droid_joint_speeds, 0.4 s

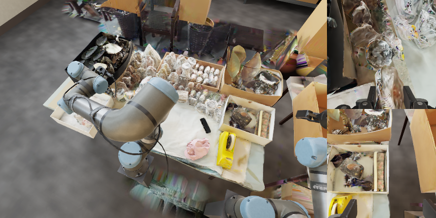R joints -72 -54 -110 -79 82 14, 376 -362 434, 48 0 -88, 3 -100 2, 87. L joints -13 -81 -124 -67 71 92, 303 625 182, 34 -12 -93, -26 -97 3, 39. Camera -156 59 1067, 47 20 -86, 40 -92 0

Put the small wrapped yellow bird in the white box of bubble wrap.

[0.00, 0.00, 0.00, 0.00, 0.00, 0.00, 0.00, 0.33, -0.33, 0.21, -0.18, -0.08, 0.80, 1.00]
